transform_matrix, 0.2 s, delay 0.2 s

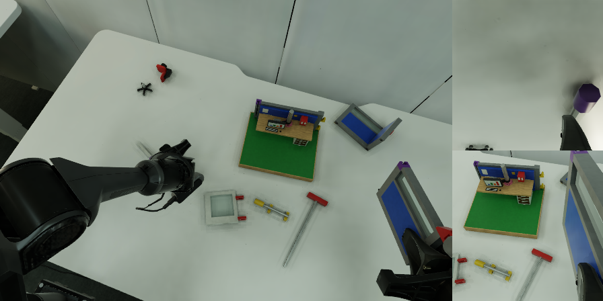R 284 -229 331, 73 24 -65, 27 -96 -5, 12. L 365 257 42, 27 54 -80, -89 46 1, 38. Camera 164 -1 733, 38 13 -92, 31 -95 0
right matrix: 0.633 0.270 0.726 0.284 0.140 -0.962 0.236 -0.229 0.762 -0.047 -0.646 0.331; gripper: 0.012
left matrix: -0.375 -0.886 0.273 0.365 -0.705 0.464 0.537 0.257 -0.602 0.009 -0.798 0.042; gripper: 0.038

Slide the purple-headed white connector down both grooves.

right matrix: 0.633 0.270 0.725 0.284 0.140 -0.962 0.236 -0.228 0.761 -0.049 -0.646 0.331; gripper: 0.000
left matrix: -0.384 -0.880 0.281 0.369 -0.698 0.476 0.535 0.256 -0.604 0.009 -0.797 0.039; gripper: 0.037
